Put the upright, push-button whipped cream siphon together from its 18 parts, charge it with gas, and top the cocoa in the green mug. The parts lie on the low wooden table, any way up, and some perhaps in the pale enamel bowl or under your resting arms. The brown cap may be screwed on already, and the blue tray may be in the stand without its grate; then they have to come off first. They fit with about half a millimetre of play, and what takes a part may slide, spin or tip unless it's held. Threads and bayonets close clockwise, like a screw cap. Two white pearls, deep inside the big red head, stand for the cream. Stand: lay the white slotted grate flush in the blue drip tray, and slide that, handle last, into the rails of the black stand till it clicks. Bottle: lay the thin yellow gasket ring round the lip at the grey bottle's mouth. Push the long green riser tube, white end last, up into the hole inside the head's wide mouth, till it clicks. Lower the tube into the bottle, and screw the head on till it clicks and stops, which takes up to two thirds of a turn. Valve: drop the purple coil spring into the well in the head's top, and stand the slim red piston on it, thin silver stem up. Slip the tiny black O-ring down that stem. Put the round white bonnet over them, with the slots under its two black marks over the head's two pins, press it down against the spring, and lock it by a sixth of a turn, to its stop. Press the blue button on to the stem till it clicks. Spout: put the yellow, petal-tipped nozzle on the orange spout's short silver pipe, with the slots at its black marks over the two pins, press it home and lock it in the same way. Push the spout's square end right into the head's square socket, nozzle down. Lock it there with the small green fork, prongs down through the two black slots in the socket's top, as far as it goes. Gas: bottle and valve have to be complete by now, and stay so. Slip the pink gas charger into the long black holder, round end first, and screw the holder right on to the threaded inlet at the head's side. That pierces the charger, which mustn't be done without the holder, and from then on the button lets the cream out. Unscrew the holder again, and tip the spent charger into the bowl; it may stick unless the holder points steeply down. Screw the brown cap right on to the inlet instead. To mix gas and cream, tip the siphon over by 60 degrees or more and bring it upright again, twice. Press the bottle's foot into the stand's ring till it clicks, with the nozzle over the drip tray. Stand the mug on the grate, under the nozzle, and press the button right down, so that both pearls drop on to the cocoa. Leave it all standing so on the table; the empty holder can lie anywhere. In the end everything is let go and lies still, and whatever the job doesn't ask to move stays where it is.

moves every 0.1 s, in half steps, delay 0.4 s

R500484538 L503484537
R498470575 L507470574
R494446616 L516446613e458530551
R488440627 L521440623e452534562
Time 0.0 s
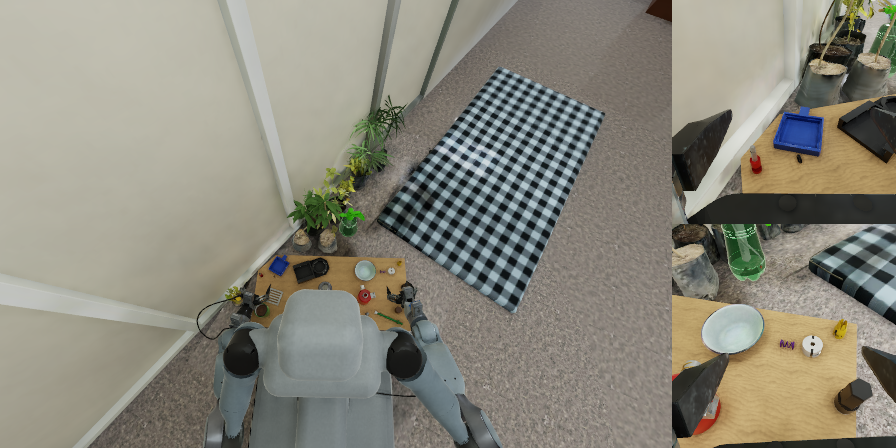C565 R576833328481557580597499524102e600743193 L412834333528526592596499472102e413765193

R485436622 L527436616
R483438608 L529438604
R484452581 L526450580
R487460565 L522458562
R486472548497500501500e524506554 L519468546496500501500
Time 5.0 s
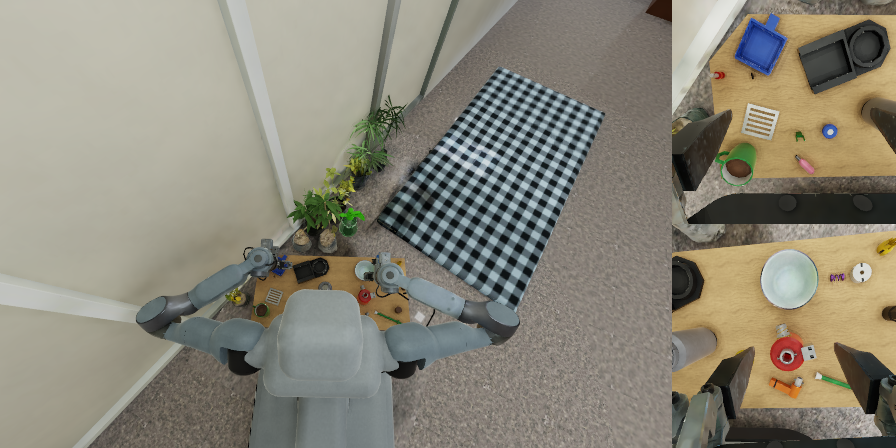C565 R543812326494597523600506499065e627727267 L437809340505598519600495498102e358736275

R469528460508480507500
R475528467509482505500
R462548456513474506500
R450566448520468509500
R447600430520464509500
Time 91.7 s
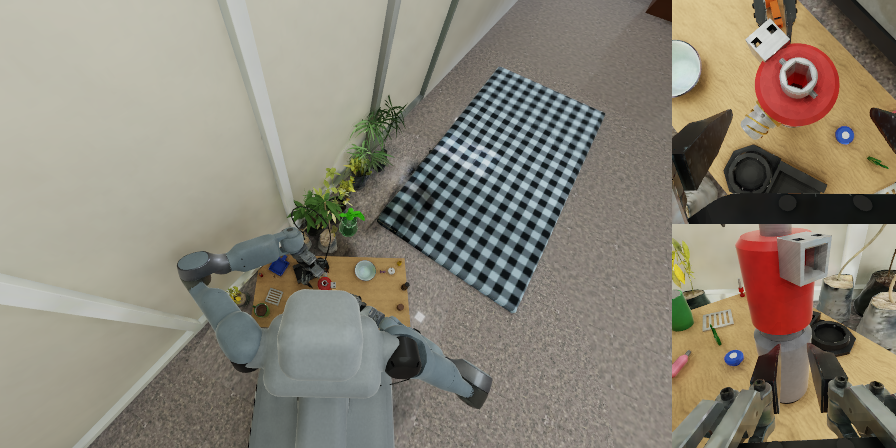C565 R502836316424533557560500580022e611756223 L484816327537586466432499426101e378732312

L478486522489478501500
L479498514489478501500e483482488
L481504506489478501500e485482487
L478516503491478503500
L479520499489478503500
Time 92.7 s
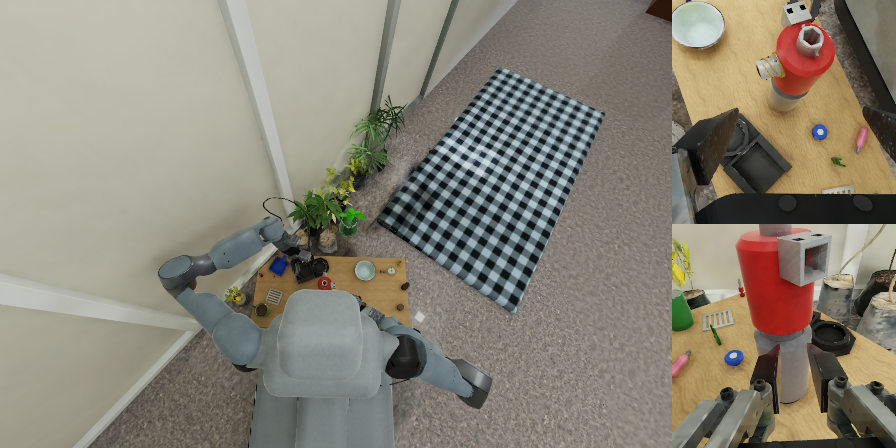C565 R502836316424533557560500580022e611756223 L473810335548581466463483408093e369726304

L490536478494486498500
L495536477497486497500
L497538476497486495500
L494542473497486495500
L496544473497484495500
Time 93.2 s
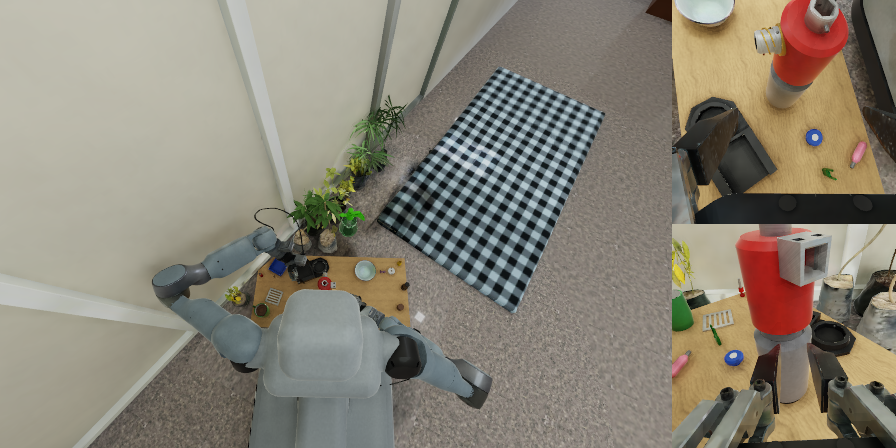C565 R502836316424533557560500580022e611756223 L470819332555579471478480404093e365728297

L497544472500484494500
L497542470500486494500
L499540470500488494500
L502538475501488492500
L502538475501488492500
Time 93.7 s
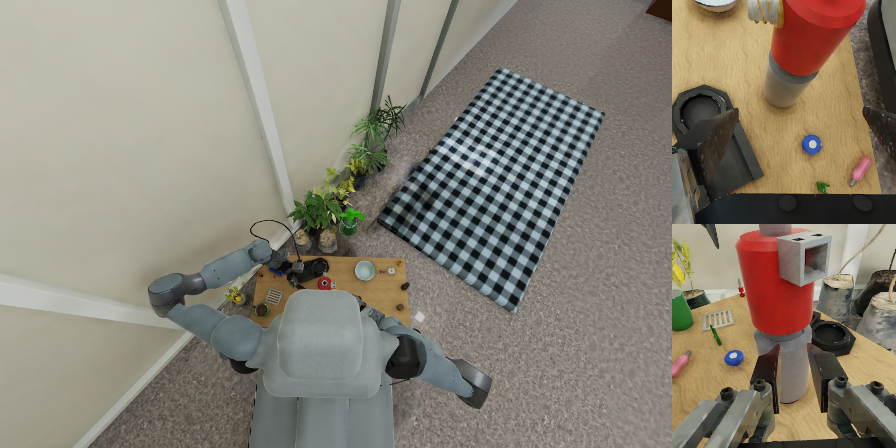C565 R502836316424533557560500580022e611756223 L469829328562576480491482402093e362730290

L497540476501488492500
L499542477503488490500e495520471
L499544477504488489500e497522472
L503544478504488487500
L502544482507486485500
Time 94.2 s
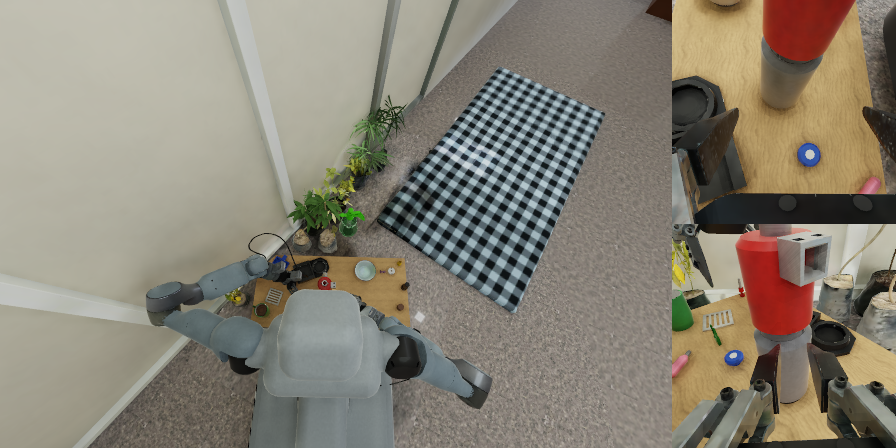C565 R502836316424533557560500580022e611756223 L470838322569571488500484401093e360733283

L504542480507488485500
L506540477508488484500
L509532486508488482500
L508532484506490481500
L511524493508492482500
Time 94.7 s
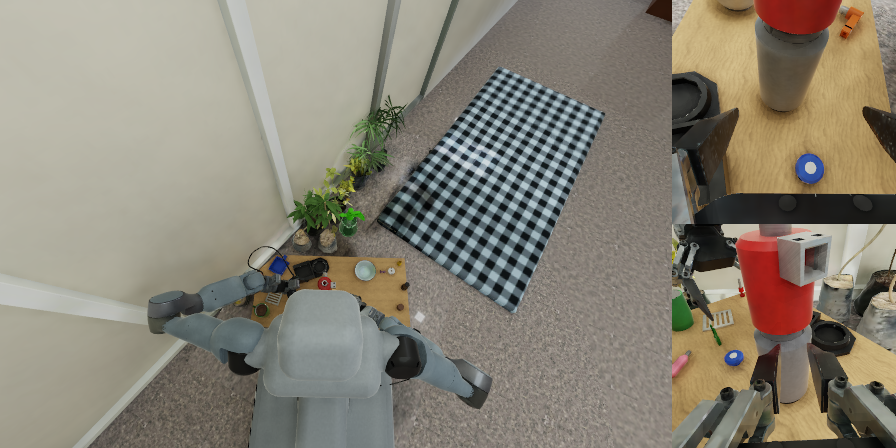C565 R502836316424533557560500580022e611756223 L471847318578562501509490401093e360738278

L510522495508492482500
L512514502508492482500
L511510504508492482500
L510502508508494484500e516536484
L508502509506496487500e513530481
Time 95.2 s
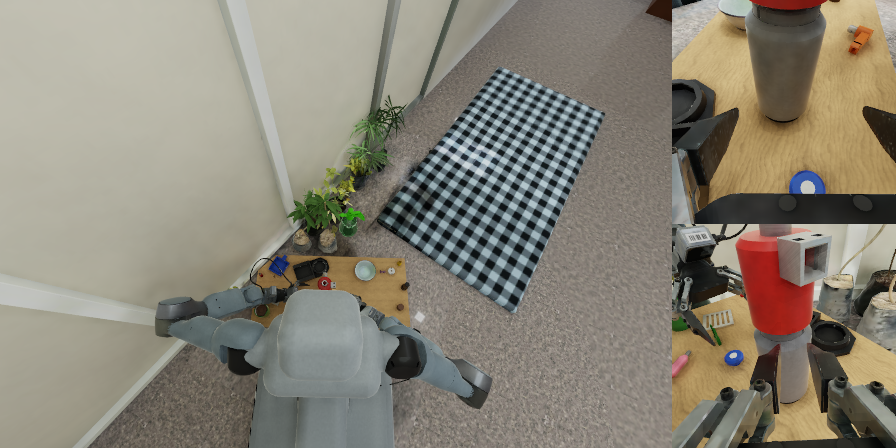C565 R502836316424533557560500580022e611756223 L474852317588546513517496402093e363745276

L509498511506496489500
L510496509504496489500
L511494510504498489500
L506498508502498492500
L503500505e506514483
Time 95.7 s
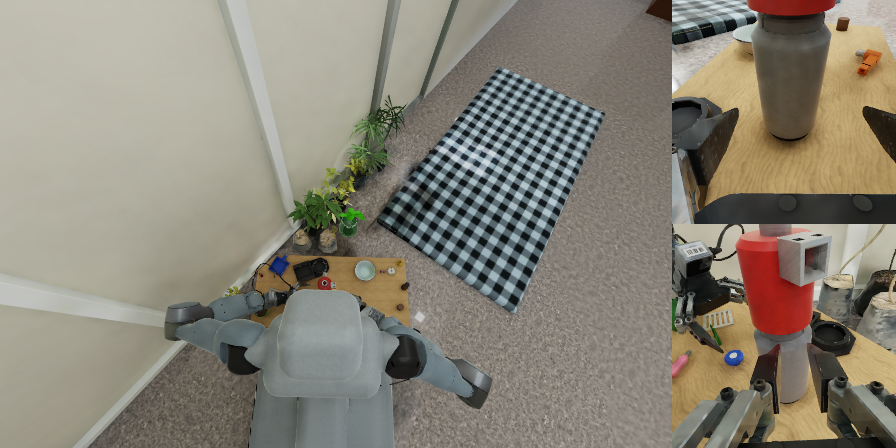C565 R502836316424533557560500580022e611756223 L477852319592532520521500402093e366753273

Le502510482
hold
hold
hold
hold
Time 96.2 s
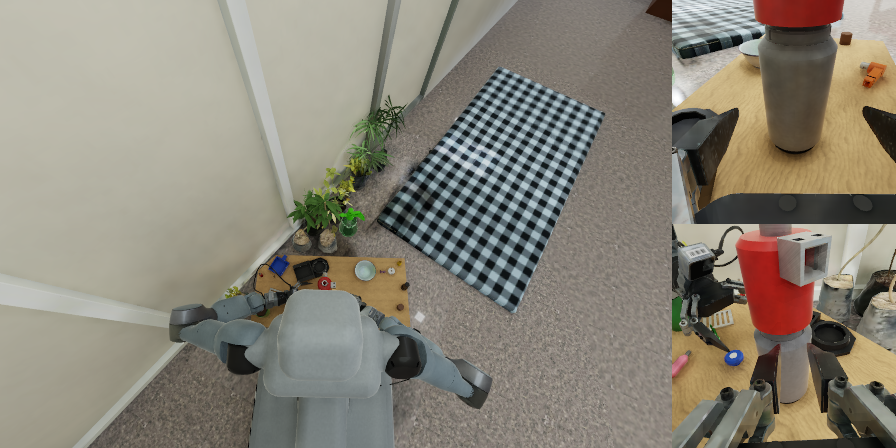C565 R502836316424533557560500580022e611756223 L478851320594527522523500403093e368756272

hold
hold
L529508507
L553516513500502500500
L546508513
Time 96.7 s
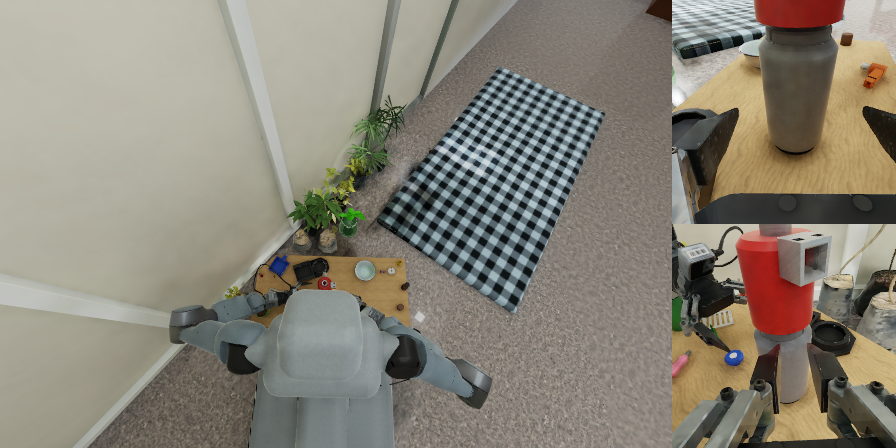C565 R502836316424533557560500580022e611756223 L478851320594527522523500403093e369757272

L531508514e520528492
L530512512e521530486
L539506511
L525506508
L518506508
L516506508
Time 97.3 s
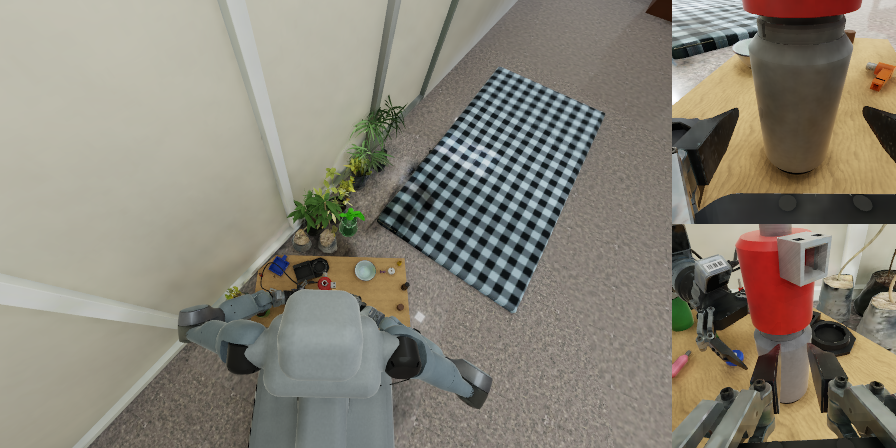C565 R502836316424533557560500580022e611756223 L488855322594527521522500402093e373763272

L516502508e514518488
L514502509e513518485
L512502508
L513504504
L513504504
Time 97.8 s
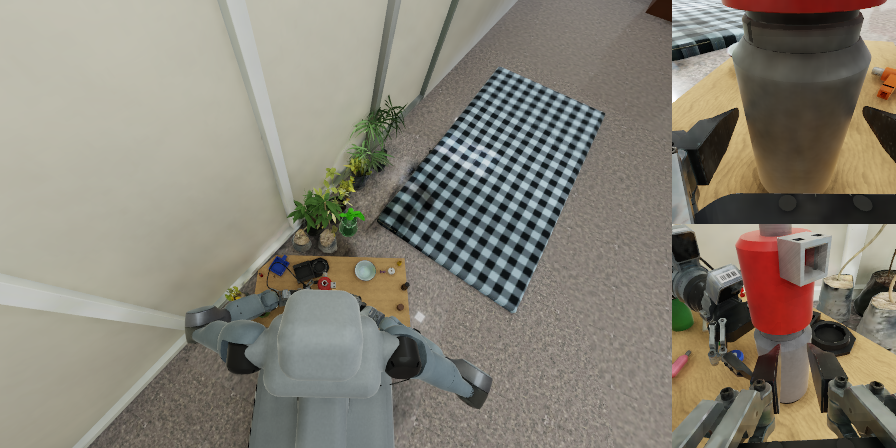C565 R502836316424533557560500580022e611756223 L494856323594527520521500402093e377767271

L509502505
L503500505501500498460e507508492
L499500504501500498460e505506491
L499500502500500500460
L500500500500500500460
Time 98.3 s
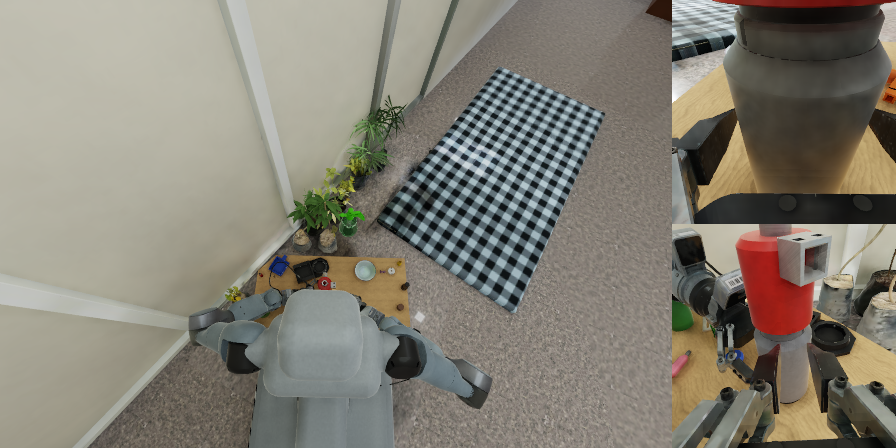C565 R502836316424533557560500580022e611756223 L497857324594527521522500402093e379770270

L500500500500500500460
L498500499500500500460
hold
hold
hold
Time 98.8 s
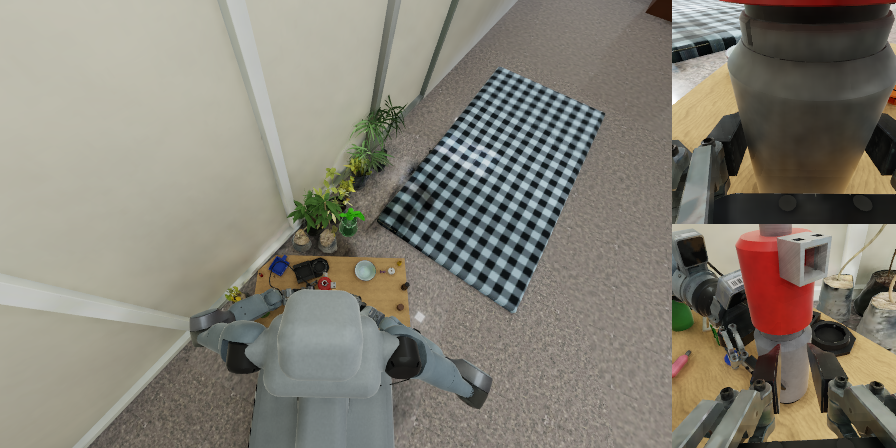C565 R502836316424533557560500580022e612755223 L497857324594526521521500402070e379770269

hold
R503486511516488484540 L491470503501500503490
R505472523531476468540 L482440505503498505490
R507452538544470462540 L448414523508496513490
R507446542547468461540 L431400538513494517490
R507442542549466461528 L419402555514492521490e430404477
R507438542548464463516 L429404563515492524490e444410478
R507438542548464463500 L451412560515492520490
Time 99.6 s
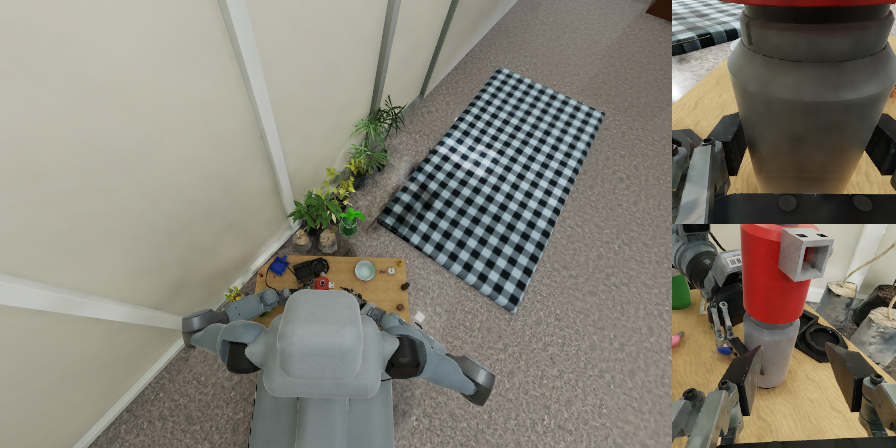C565 R503833318423538552545474585063e615753227 L490852324591534522523502403070e372762267

R507436542548464463500 L464424553513494517490
R506434540547462465500 L482442542511496512490
R507434542549460468500 L491450541510498508490
R507436542549460468500e510486528 L493456542510498509490
R509438543549460468500 L489458547510496514490
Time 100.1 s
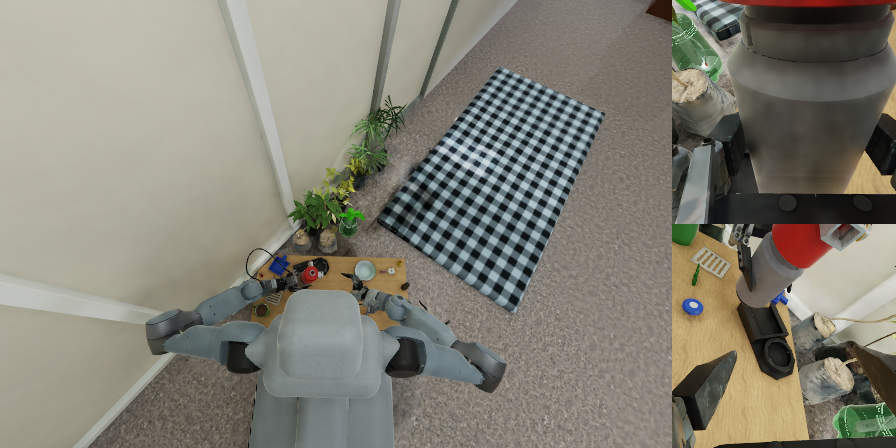C565 R505820327422545544501431573092e621746236 L470836336579552532528516405070e359742264

R507438542550460470500 L494454551511494512490
R509444543550458470500 L503456549511496512490
R508450540549458472500 L505462548511496512490
R509452543549458474500 L509462549511496512490
R508458540548456476500 L516466547511496512490
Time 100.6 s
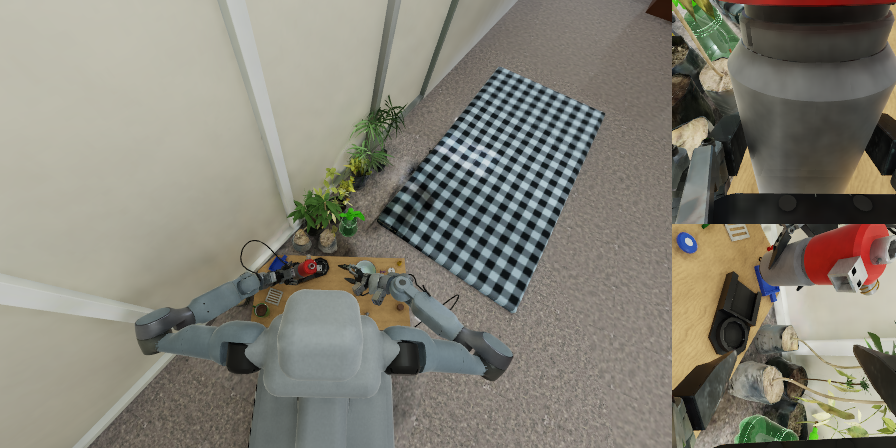C565 R506805336422551535458415531092e624742245 L464831345570560538529525407070e356736264

R508460540548456476500 L523468545513496513490
R508470540548456476500e502490551 L530472543513496513490
R507476538547454478500e505480556 L534474543511496512490
R509490530545452477500 L542480539511496512490
R509496530547452480500 L544486538511498512490
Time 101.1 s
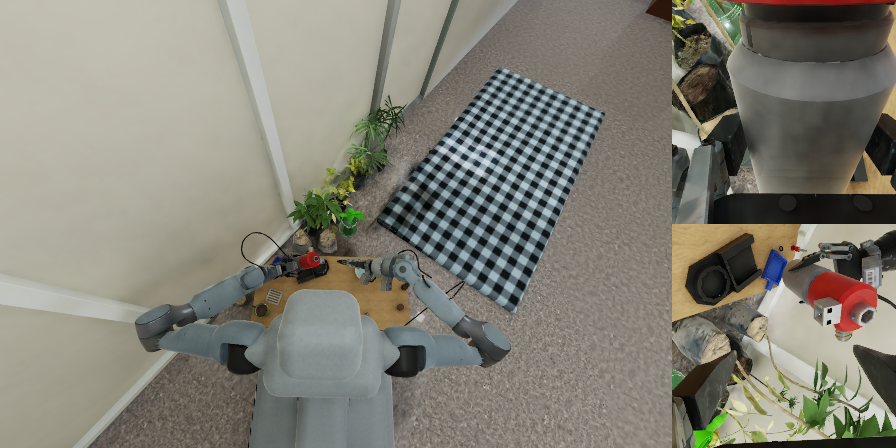C565 R508796344422557526437427473092e623743254 L463828354558568544528534410070e358738267

R504506527544454483500 L555492533511498512490
R505516525541456484500e499476548 L556496533510496514490e546564534
R487526519527470490500e496486545 L560500528510496514490e551564536
R477534513511486493500 L559502526509496511490
R478522503503494499500 L537494521509498505490
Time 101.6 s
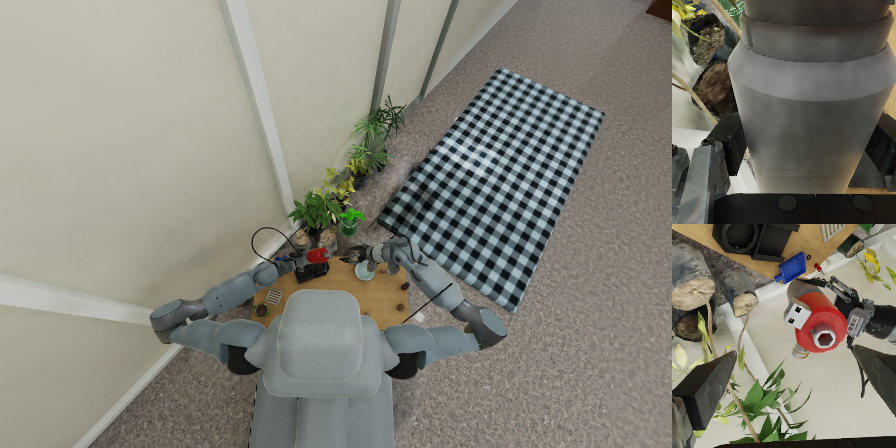C565 R509793352424562519450462422092e623742266 L469829362546573551526544414070e364748273

R493506502 L520486515
R503500503 L504482514
L506482513
L506482513
L506482513
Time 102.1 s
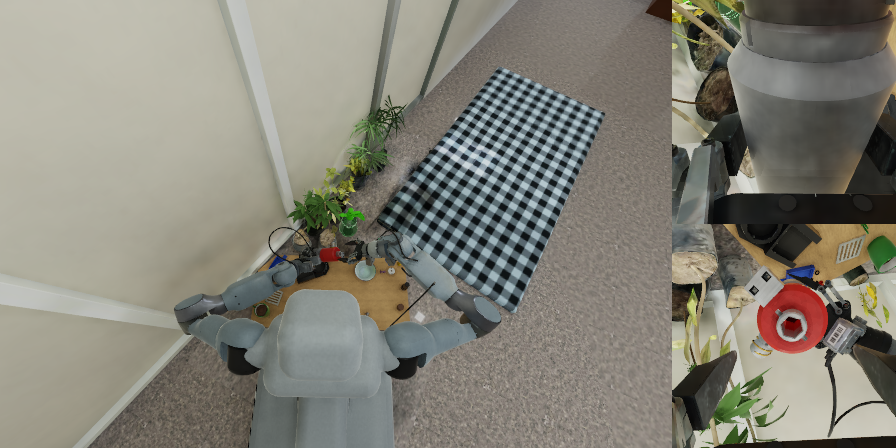C565 R506798355425564516460475412092e621741273 L478832364537575554524549416070e372759280

L506482513
L506482513
L506482513
L508484509
L506488506
L503492503
L503494503
L503494503
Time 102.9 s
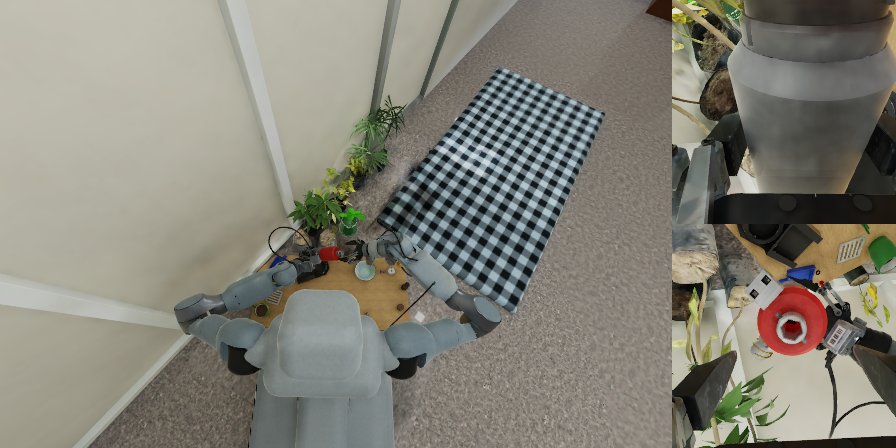C565 R506798355425564516460475412092e621741273 L478831365537574555524550417070e372759280

L503494503
L503494503
L503494503
L503496503
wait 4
R489518501496500505500
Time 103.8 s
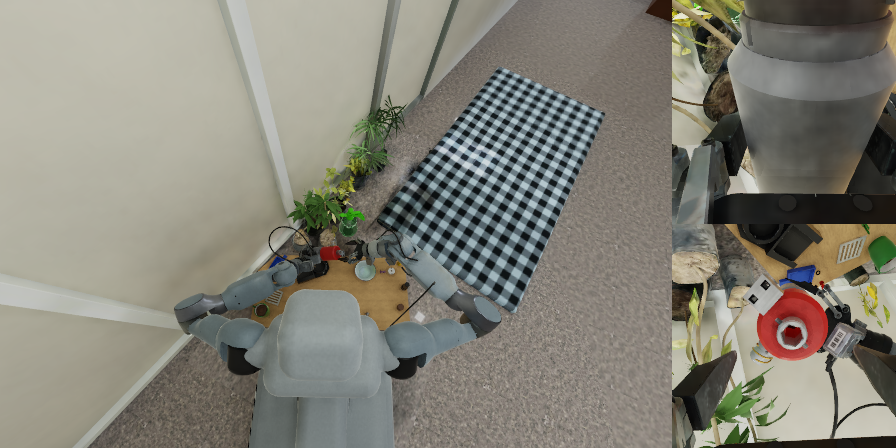C565 R506798355425564516460475412092e620742274 L479830366538574556524550417070e373759280

R479536501491500510500
R468544500491500508500
R465536503
R479518501e494498517
R481516500e498492518
R482516505
R476516503
R485508501
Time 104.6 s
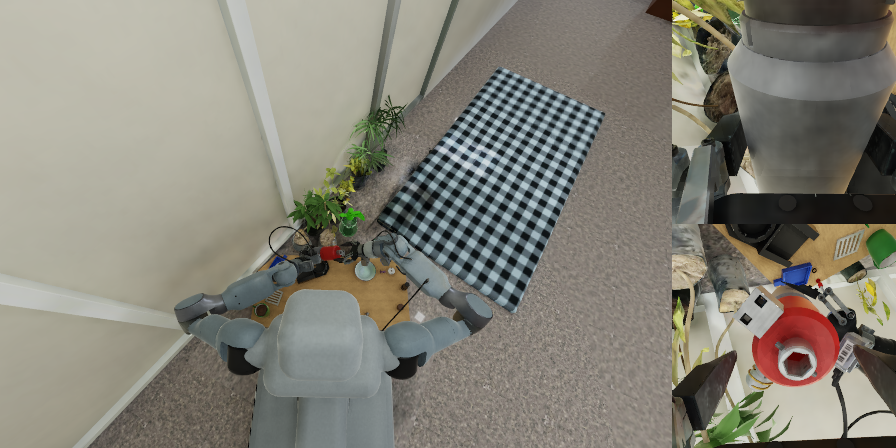C565 R500805355421560513462469413092e617746277 L479830366538574556524551417070e373759280

R489508503
R487510502e498494514
R485510501e497492516
R487510500
R487508502
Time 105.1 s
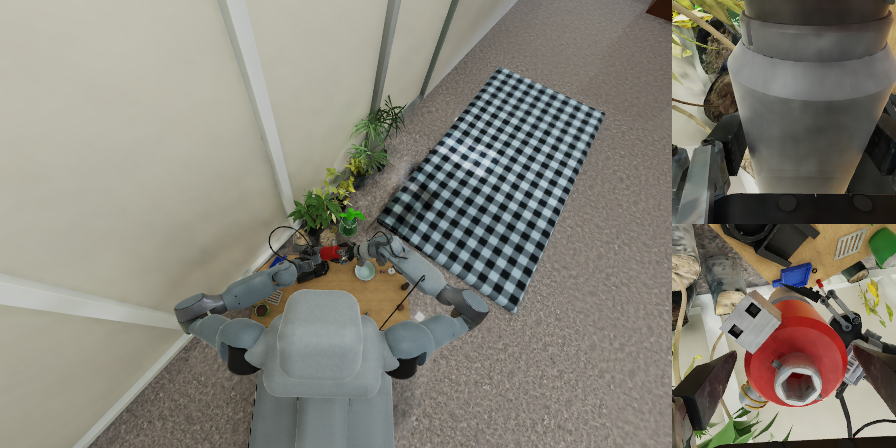C565 R496808356422561513462470413092e616747280 L479830366538574556524551417070e373759280

R487508502
R491506501500502500492
R496502501500502500492e500494506
R497500497500500500484e503492505
R498498499500498500484
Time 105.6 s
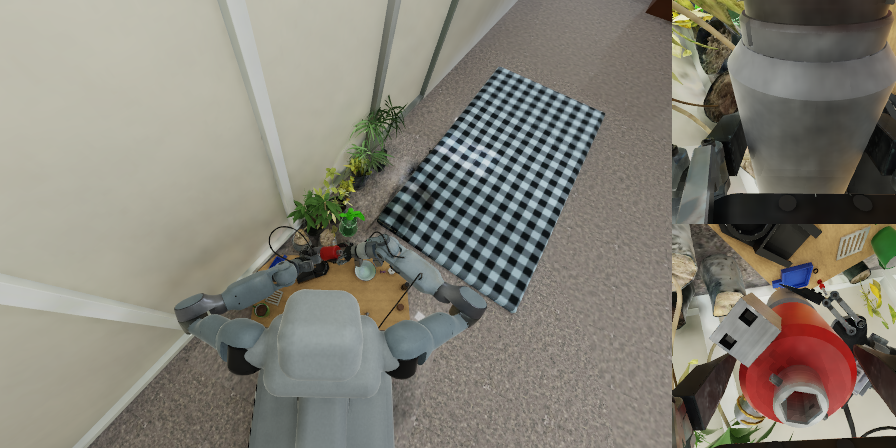C565 R493810357422561513462470413092e615746282 L479830366538574556524551417070e373759280

R498498499500500500484
R498500499500500500484
R498500499500500500484
R498500499500500500484
R498500499500500500492
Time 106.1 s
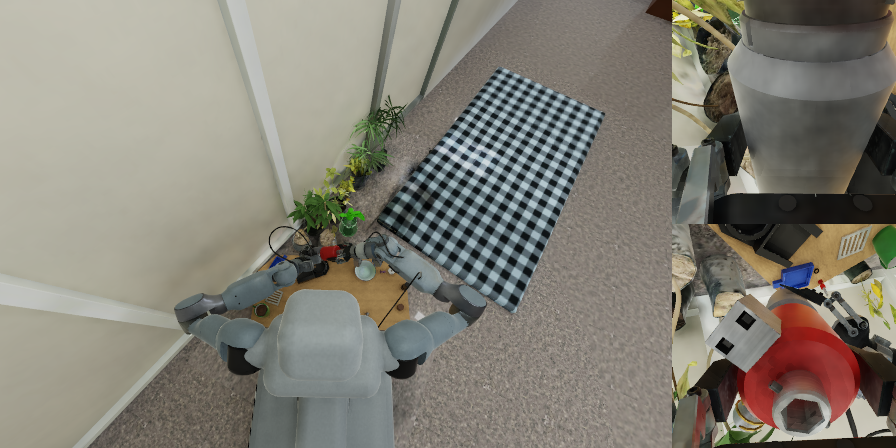C565 R493811357422561514461470413070e615746283 L479830366538574556524551417070e373759280

R498500499500500500492
R498500499500500500492
hold
hold
hold
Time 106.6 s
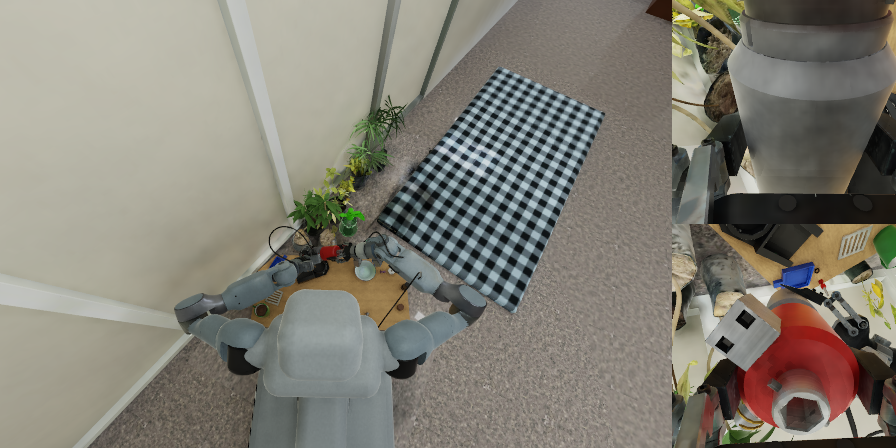C565 R493811357422561514461470413068e615747283 L479830366538574556524551417070e373759280

R498500499473520506490
R496500499446542510490
R496500499437548513490
R496500499437548513490e497508497
R498500499435548512490e501496504
R498500499436548510490
R498500499437548511490
R498502499437548511490
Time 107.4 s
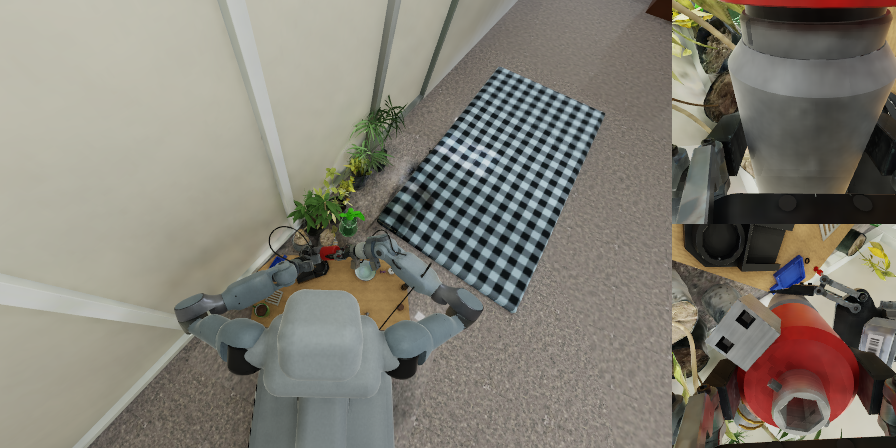C565 R493811357421560514442435451068e613750281 L479830366538574556524551417070e373759280

R497502501437546511490e503488509
R497502501437546511490e501490509
R498502499437548511490
R498502499436548510490
R500502500436548510490
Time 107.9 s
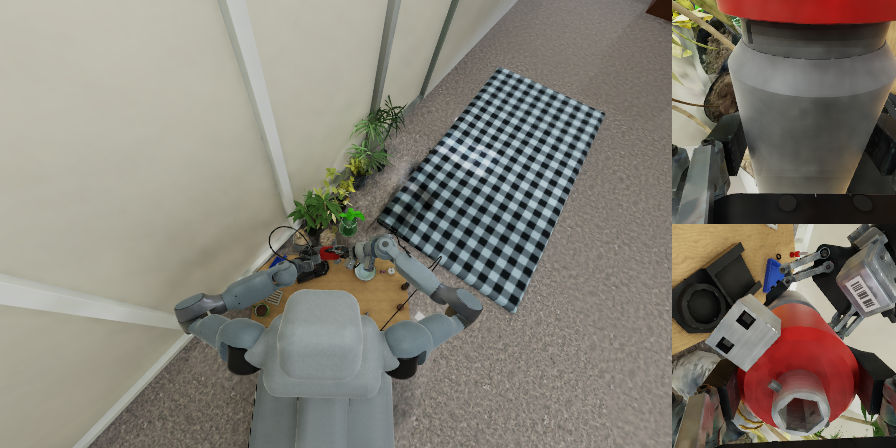C565 R492811357421560513444421523068e613751281 L479830366538574556524551417070e373759280

R499502502437548511490
R498502499437548511490
R500504500436548510490
R500504500436548510490e486530485
R498504499436548510490e485534482
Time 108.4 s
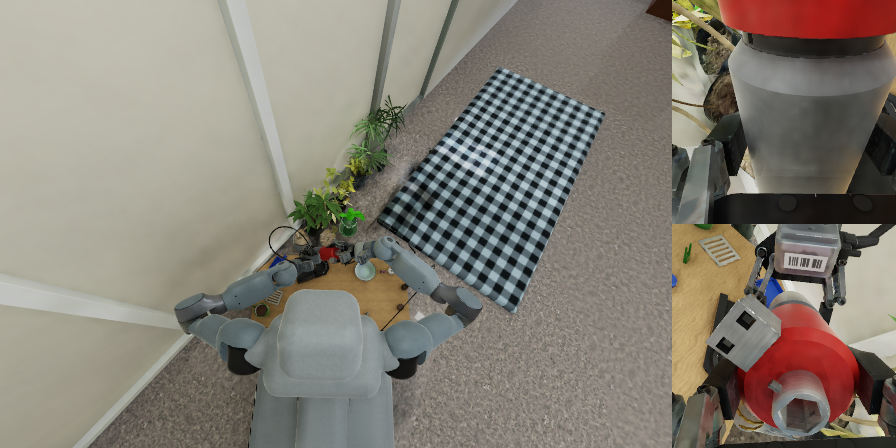C565 R492811357420559513475449582068e612752282 L479830366538574556524551417070e373759280

R499504497436548510490
R499504497436548510490
R499506497435550512490
R497506497435550512490
R499504496435548512490e528446530
